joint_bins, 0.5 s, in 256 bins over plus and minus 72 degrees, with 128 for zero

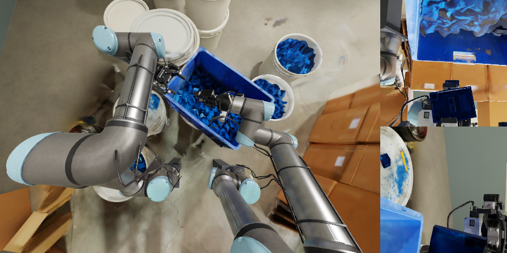R joints 76 -95 134 -146 -19 18, 470 48 797, 33 89 -31, 11 29 95, 49. L joints 90 -61 74 -38 -151 157, 512 129 819, -44 -87 -21, 89 -45 -1, 85. Camera 248 74 1308, 13 1 -99, 2 -100 -1

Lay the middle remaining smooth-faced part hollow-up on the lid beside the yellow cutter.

128 128 128 128 128 128 102 119 120 145 112 119 107 250
